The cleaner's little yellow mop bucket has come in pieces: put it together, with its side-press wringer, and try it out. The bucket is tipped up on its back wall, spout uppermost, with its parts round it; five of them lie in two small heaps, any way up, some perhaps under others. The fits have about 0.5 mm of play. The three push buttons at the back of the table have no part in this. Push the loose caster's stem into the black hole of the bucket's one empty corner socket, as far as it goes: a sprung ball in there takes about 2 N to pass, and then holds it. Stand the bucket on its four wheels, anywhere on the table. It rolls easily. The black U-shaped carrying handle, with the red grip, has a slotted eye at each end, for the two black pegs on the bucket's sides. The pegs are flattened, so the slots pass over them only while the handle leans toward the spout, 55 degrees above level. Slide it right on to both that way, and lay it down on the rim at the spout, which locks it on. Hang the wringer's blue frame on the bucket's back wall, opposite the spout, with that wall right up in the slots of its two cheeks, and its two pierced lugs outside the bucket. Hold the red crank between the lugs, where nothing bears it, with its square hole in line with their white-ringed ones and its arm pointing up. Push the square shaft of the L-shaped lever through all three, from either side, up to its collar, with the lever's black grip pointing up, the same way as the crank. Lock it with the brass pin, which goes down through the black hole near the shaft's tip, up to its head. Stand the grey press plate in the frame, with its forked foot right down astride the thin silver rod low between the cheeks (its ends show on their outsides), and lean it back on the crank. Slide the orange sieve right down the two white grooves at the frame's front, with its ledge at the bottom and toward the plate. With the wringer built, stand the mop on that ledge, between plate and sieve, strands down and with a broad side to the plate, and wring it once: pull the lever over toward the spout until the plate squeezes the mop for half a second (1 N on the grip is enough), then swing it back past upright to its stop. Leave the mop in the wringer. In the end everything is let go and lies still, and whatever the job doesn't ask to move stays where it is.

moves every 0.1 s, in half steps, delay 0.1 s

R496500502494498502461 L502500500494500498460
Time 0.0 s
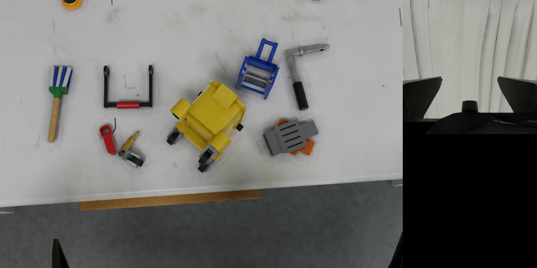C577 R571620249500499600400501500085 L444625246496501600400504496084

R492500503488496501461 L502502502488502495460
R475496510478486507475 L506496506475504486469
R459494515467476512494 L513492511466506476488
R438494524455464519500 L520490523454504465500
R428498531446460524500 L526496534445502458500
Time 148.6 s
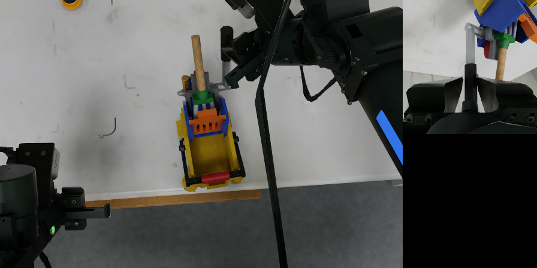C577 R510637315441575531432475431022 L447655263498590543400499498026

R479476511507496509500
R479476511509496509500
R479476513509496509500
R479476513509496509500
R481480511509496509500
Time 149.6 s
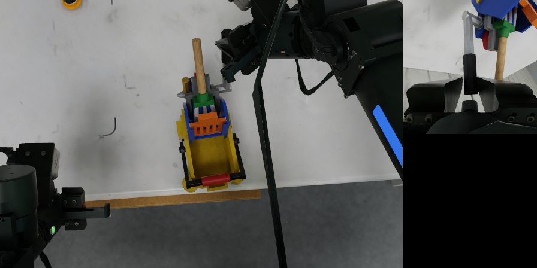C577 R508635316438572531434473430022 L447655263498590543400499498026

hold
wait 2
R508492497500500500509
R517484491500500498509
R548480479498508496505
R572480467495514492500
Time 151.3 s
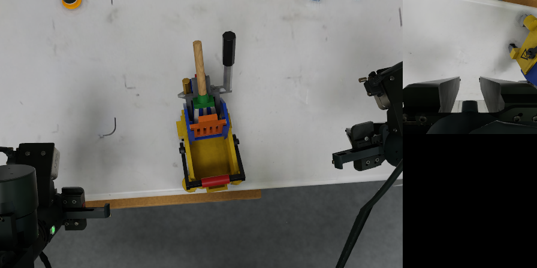C577 R559643282482589543403491478030 L446655263498590543400499498026

R570548416495530484500
R557546432495524486500
R533538462499514490500
R517530483500508494500
R508514497
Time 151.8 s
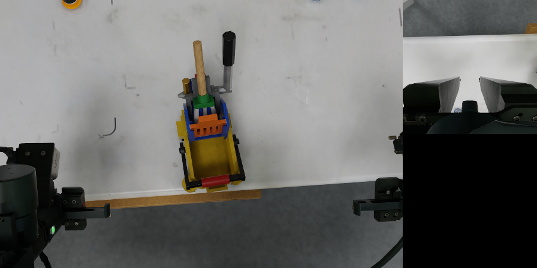C577 R572654266498591541400499496030 L446655263498590543400499498026

R504504496
R504500496
R504502494
R504502494
R502500494
R502500496
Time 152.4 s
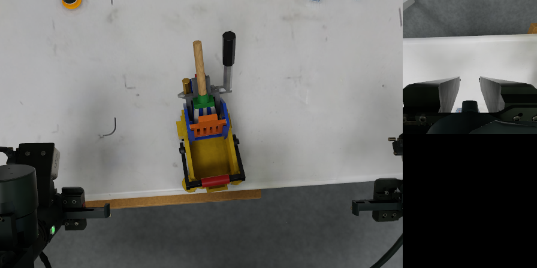C577 R572655266499591542400500498030 L446655263498590543400499498026

R502500496
hold
hold
hold
hold
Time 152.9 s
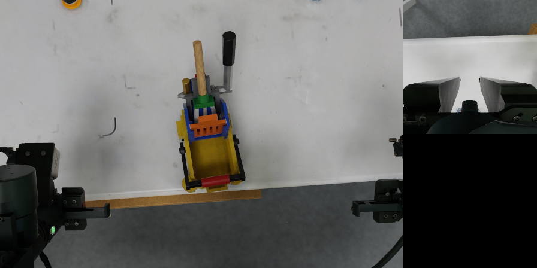C577 R572655266499591541400500498030 L446655263498590543400499498026

hold
R491500507500496504470 L507500509502502494474
R483500515500492506470 L515502515503504490474
R463496538501484516484 L536504536505510480488
R444494556502478524500 L553502554510514473500
R421492575504470532500 L573500573515520461500
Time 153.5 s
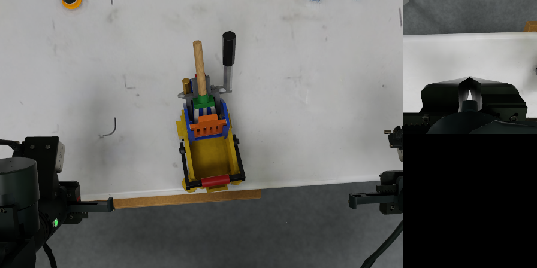C577 R569655270493591540400495493000 L450656267506589545400506501000

R408492586504464536500 L589498584517524453500
R398492589505460542500 L599494585520530447500
R396496585507458545500 L601490583522532445500
R392498581507458547500 L601488573520536445500
R391500577509456549500 L602488565520538445500
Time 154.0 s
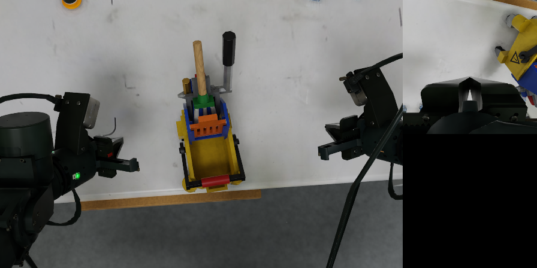C577 R548654290455582535412466467000 L470657286547573550412542522000

R385504570509454551500 L593488546517534455500
R384508562508454553500 L586488532514528465500
R395508541509462547500 L563488518509518481500
R406506524507468539500 L543492509505508490500
R431498511506480524500 L522498503
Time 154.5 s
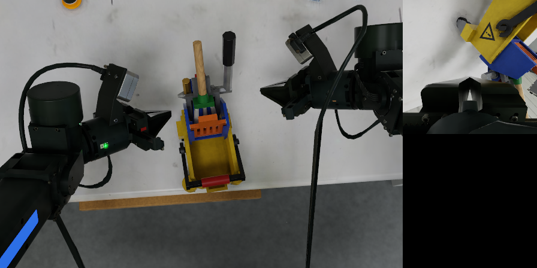C577 R523657305421558519443441442000 L488655295573551544432560543000

R454496501503490512500 L510502503
R478496499502498506500 L502504500
R490498499 L502504500
hold
R496498500
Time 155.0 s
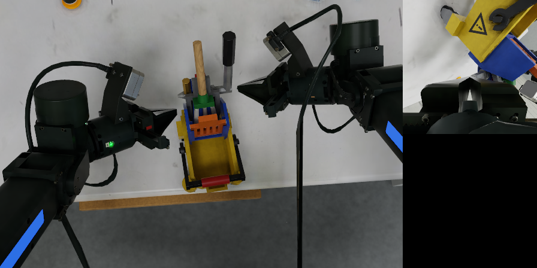C577 R516657306416552516451439438000 L490655295574550544433560543000

R496498500
R496498500
R496498498
hold
hold
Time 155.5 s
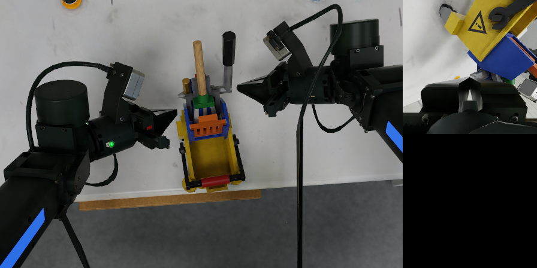C577 R515657306415551516452439438000 L490656296574550544433561543000

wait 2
R496502500 L506498500
R492504497 L512498501
R488506497 L514500503
R488506497 L512502503
R492502497 L508502503
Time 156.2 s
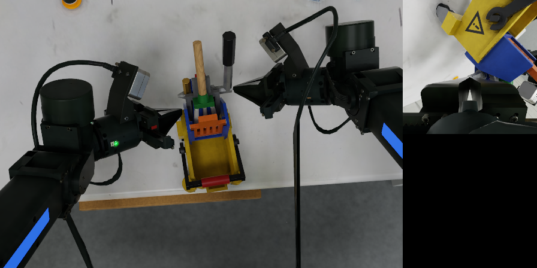C577 R513657305415550515452438437000 L492655296575550543434561544000

R496502498500500500500 L504502502498500500500
R494500498 L504500500
R494498500500498500500 L506498498
R492498497 L506498496
R490496495 L508498497500502498500
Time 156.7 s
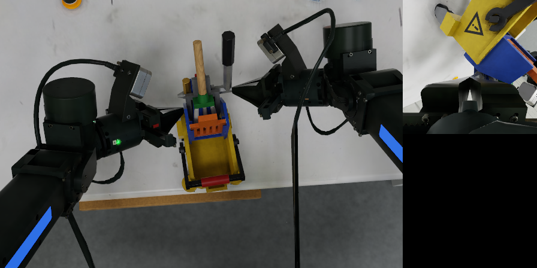C577 R513657305415550515452438438000 L492655296575550544434561544000

R490498497 L508498497
R492498497 L508496497
R492498497 L508496497
R492498497 L508498497
R492498497 L506498496
R492498497 L506498496
R494498496 L506498496
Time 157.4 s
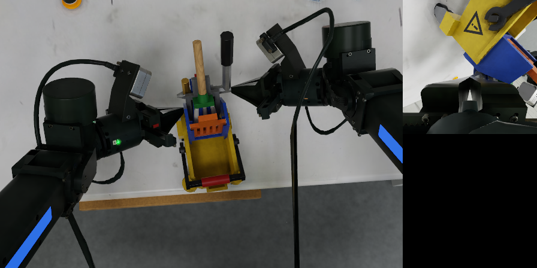C577 R513657305415551515452438437000 L492655296575550544434561543000

R494498496 L506498496
R494498496 L506498496
R494498496 L506498496
R494498496 L506498496
R496498496 L506498496
R496498496 L506498496
R504498498 L498496494
R510498499 L492496493
R514498499 L488498493
R520498501 L482498495
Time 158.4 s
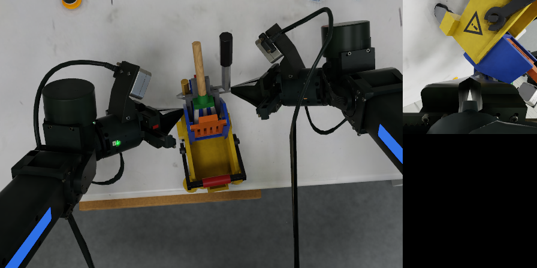C577 R513657304415551514453439437000 L492655295576549543435562544000

R526500506 L478498497
R531502510 L472500498
R529504512 L474504498
R529508514 L480504501
R525510514500506498500 L486504501
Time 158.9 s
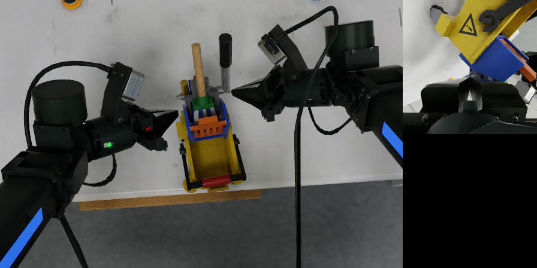C577 R513656303413549511456437436000 L490655295577548542436562546000

R525510514500506498500 L486502501
R525510516500506496500 L486502501
R525508516502506496500 L486502501
R519508511500506496500 L490502501
R510508507 L494504502
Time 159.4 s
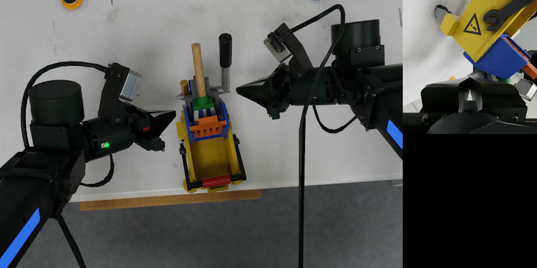C577 R515656304413548513455437436000 L489655295577548542436562545000

R506506504 L496502502
R504504502 L496502502
hold
hold
hold
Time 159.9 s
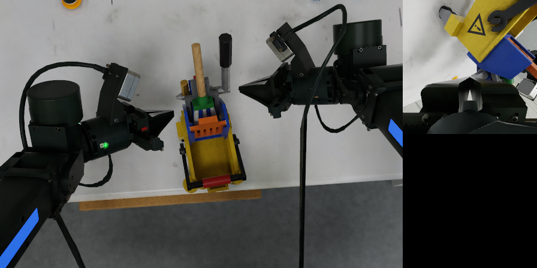C577 R516657305414549514454437437000 L489655295576549543435562544000

hold
R512500501500500498540 L490500497500500502540
R522500501500500498540 L480502497500500502540
R547496491499510486539 L459502487495492512538
R563492480498518476519 L445504476493484522519
R585482462497528462506 L430504461488474535506
R598480448495536452500 L421510451483466545500
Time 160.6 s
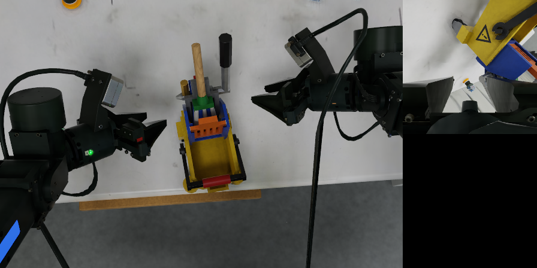C577 R526657302422559520442442443049 L480655291567558547426556537049

R602486437493540449500 L412510438481466551500
R603492431493542451500 L408512432480466553500
R601498425495542454500 L407510422480468553500
R599498423495540456500 L407506418483470551500
R597498422497538458500 L421502425485478543500
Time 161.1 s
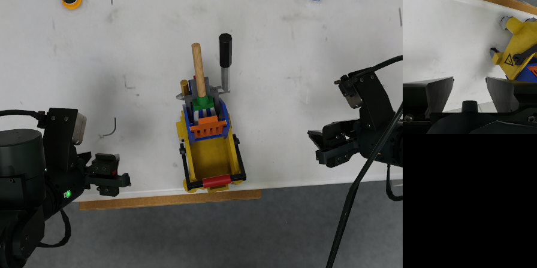C577 R550655285459584536410470468049 L459655275525583549403523509049

R596498418499538460500 L434500435485482537500
R583500427498534466500 L455498457490488525500
R570500439500530472500 L470498472493492518500
R547498457501520480500 L487498487497496508500
R532496474501514486500 L494498496
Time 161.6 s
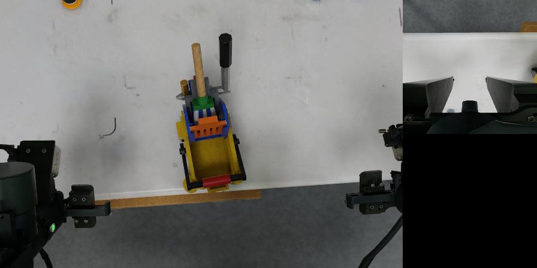C577 R571655267496591540400498495049 L447654263499590543400500498049

R515494489502506494500
R506496496
R502494500
R502494502
R502494502
R502494502
R500494500
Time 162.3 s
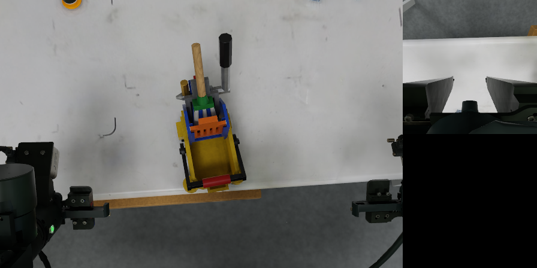C577 R572655266499591541400500497049 L446654263498590543400499498049

R500496500
hold
hold
hold
hold
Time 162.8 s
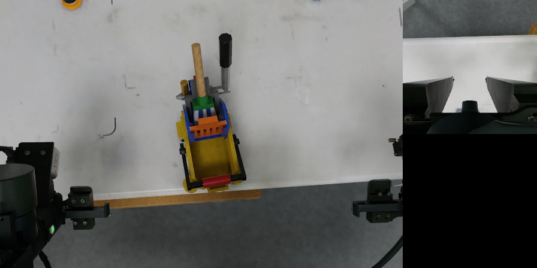C577 R572655266499591541400500497049 L447654263498590543400499498049

hold
hold
hold
hold
hold
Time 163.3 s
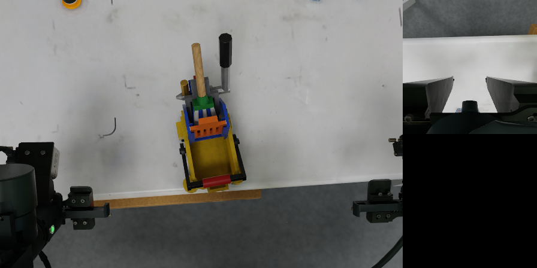C577 R572655266499591541400500497049 L447654263498590543400499498049

hold
hold
hold
hold
hold
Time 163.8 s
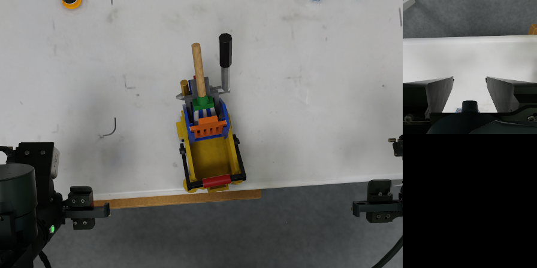C577 R572655266499591541400500497049 L447654263498590543400499498049

done
